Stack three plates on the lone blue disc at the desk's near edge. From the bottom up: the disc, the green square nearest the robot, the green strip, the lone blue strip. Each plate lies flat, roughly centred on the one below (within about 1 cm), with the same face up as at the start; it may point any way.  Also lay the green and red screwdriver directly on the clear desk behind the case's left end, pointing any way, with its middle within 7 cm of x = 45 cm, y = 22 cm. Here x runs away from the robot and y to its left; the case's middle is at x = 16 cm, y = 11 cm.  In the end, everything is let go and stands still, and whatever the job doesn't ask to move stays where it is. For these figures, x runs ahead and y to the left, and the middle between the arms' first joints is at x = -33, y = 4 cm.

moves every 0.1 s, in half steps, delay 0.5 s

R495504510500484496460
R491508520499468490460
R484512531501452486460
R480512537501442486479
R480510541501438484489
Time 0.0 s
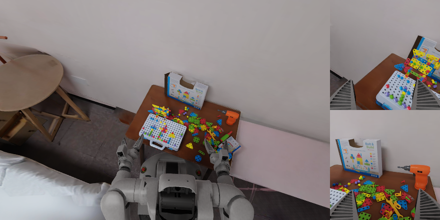C557 R578769364506535594600502493119e549730203 L447770369504536593595470507120e455728205

R478510545503438482500
R478508545503438482500
R480506543503438480500
R482504543499442472500
R482504543494444466500
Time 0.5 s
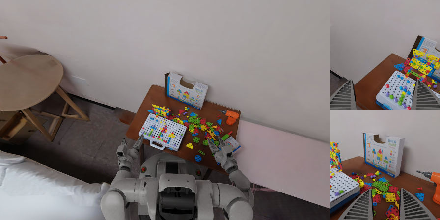C557 R575773369474536590595492530054e570744212 L447770369504536593595470507120e455728205

R478506539490446462500
R482506541490448460500
R486504539490452462500e600400645
R490496539494456464500e579386638
R496494536496462466500
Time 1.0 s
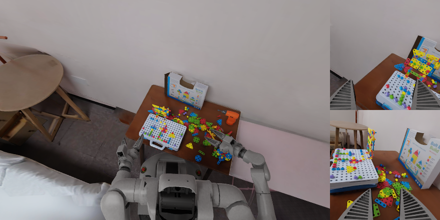C557 R570776377441544568567480571054e602752237 L447770369504536593595470507120e455728205

R500484538498468470500
R498472544501472474500
R494470546503472478500
R486472543503476484500
R484484531501476484500e498452578
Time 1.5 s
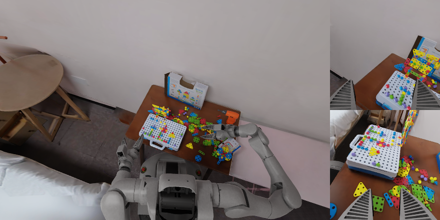C557 R561784382436571527517479596054e628733275 L447770369504536593595470507120e455728205

R494484530501478482500e504432572
R500472538503480484500
R496474538505478484500
R491484528501474484500
R491490526501470480500
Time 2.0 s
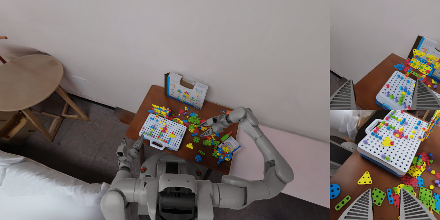C557 R558787385447585506487485598054e627727300 L447770369504536593595470507120e455728205

R489490529501468478500
R489496525499460474500
R491506515494454470500
R491508515498450470500
R490516507500448470500
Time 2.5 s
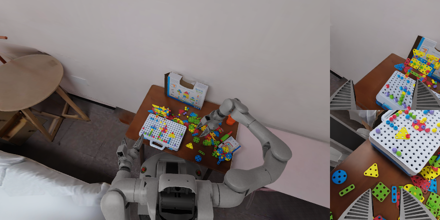C557 R558791386462592491465495593054e624713317 L447770369504536593595470507120e455728205

R496526496515446483500e471450526
R498530494528446499500e523454485
R499522490530452506500
R501522488526458507500
R503522484516476505500
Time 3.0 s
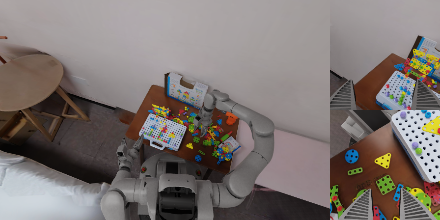C557 R558797386493597477434512574054e612696336 L447770369504536593595470507120e455728205

R503522482506490504500
R504512494e506492494
R504504498e500490500
R498498504
hold
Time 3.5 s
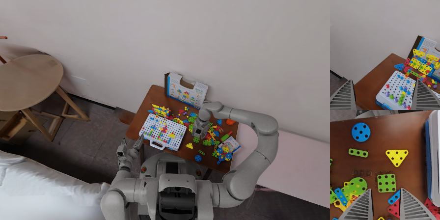C557 R558805384501600498409502542054e615689333 L447770369504536593595470507120e455728205

hold
hold
hold
hold
R496512500
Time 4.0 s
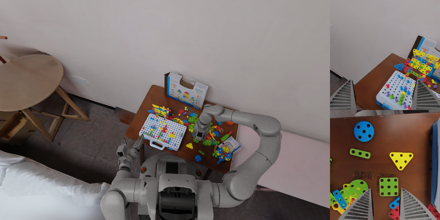C557 R559807383500600500408500539054e616688332 L447770369504536593595470507120e455728205

R490522503
R494518500
R498516498
R498518500
R500518502
R502516502
R502516500
R502512500
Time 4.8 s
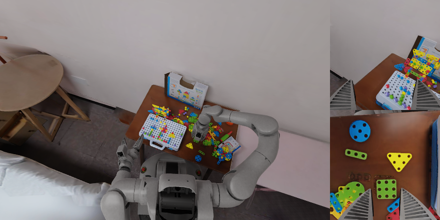C557 R557810383499600499408500540054e615689333 L447770369504536593595470507120e455728205

R502508500
R502508500
R502508500
R502508502
R504506502
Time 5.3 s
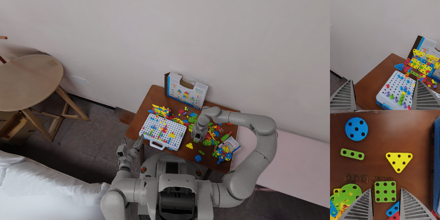C557 R557813383499600499408499540054e615691333 L447770369504536593595470507120e455728205

R504506500
R502504500
hold
hold
hold
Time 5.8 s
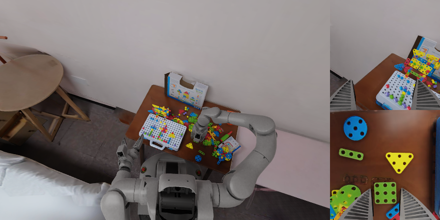C557 R557815383499600499408500540054e614691334 L447770369504536593595470507120e455728205

hold
hold
hold
R500502500
hold
hold
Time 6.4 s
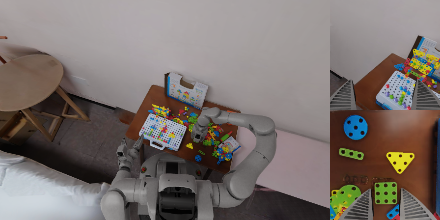C557 R557815383499600499408500540054e614692334 L447770369504536593595470507120e455728205

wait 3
R500502500500500500495
R500502500500500500495
R502502500500500500491
R502500500500500500491
R502498500500500500491
R500500498500500500491
R500500498500500500495
R500500500500500500491
R500500500500500500495
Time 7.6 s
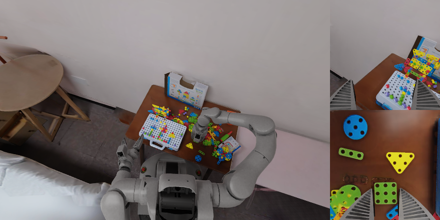C557 R557815383499600500408500540045e614692334 L447770369504536593595470507120e455728205

R500500500500500500495
R500500500500500500495
R500500498500500500506
hold
hold
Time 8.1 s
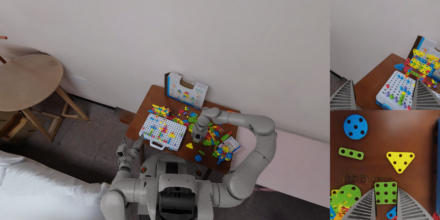C557 R557815383499600500408500540041e614692334 L447770369504536593595470507120e455728205

R500474494500502500508
R501450488
R501450450500506500500
R499462414500510500500
R498478392500512500500
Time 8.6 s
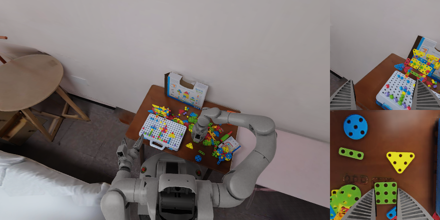C557 R557815383499600500408500540041e614692334 L447770369504536593595470507120e455728205

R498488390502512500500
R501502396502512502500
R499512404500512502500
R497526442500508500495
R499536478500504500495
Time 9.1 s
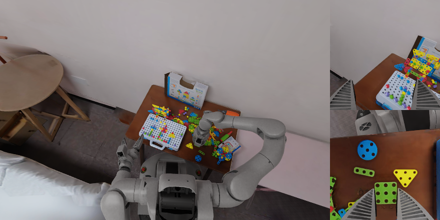C557 R557808370500600499410500543041e621688327 L447770369504536593595470507120e455728205

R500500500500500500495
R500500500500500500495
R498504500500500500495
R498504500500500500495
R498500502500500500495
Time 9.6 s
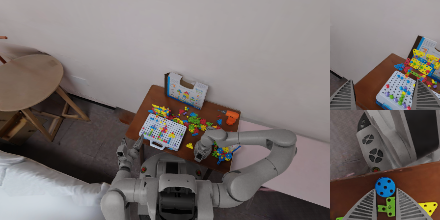C557 R557810349500600500414500551036e628689316 L447770369504536593595470507120e455728205

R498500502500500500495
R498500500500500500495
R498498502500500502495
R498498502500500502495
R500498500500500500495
